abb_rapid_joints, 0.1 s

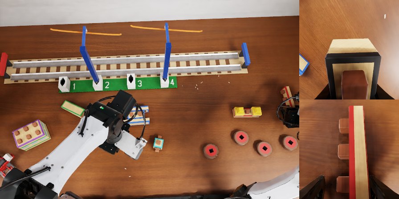R joints -52 113 55 -3 -36 -45, 326 -512 14, 70 4 -71, 4 -100 -2, 48. L joints -31 87 58 -62 -1 89, 211 126 88, -2 1 -100, -86 50 2, 32. Camera 29 22 899, 37 -1 -93, -4 -100 0
T_ROB_R: MoveAbsJ [-52.4,112.7,54.7,-3.3,-35.6,-45.4], vmax, fine, tool0;
T_ROB_R: g_MoveTo 47.9;
T_ROB_L: MoveAbsJ [-30.5,86.9,57.7,-62.0,-0.7,89.0], vmax, fine, tool0;
T_ROB_L: g_MoveTo 31.6;

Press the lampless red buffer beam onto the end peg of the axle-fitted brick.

T_ROB_R: MoveAbsJ [-52.6,113.0,55.8,-2.7,-34.9,-45.5], vmax, fine, tool0;
T_ROB_R: g_MoveTo 48.4;
T_ROB_L: g_MoveTo 0.0;
